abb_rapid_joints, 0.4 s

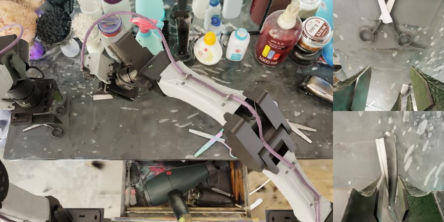R joints 49 140 117 -27 -25 -28, 345 182 49, 6 71 -70, 100 -7 1, 22. L joints 10 98 67 -61 -3 -86, 287 336 64, -4 5 -100, 99 10 -3, 63. Camera 6 4 848, 33 4 -94, 1 -100 -4
T_ROB_R: MoveAbsJ [49.3,140.1,117.1,-27.2,-24.7,-27.8], vmax, fine, tool0;
T_ROB_R: g_MoveTo 22.3;
T_ROB_L: MoveAbsJ [10.0,97.8,66.9,-60.7,-3.5,-85.6], vmax, fine, tool0;
T_ROB_L: g_MoveTo 63.0;

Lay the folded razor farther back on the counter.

T_ROB_R: MoveAbsJ [49.4,144.3,117.9,-24.7,-21.4,-26.0], vmax, fine, tool0;
T_ROB_R: g_MoveTo 0.0;
T_ROB_L: MoveAbsJ [11.8,98.8,60.5,-50.3,-7.9,-78.1], vmax, fine, tool0;
T_ROB_L: g_MoveTo 59.6;
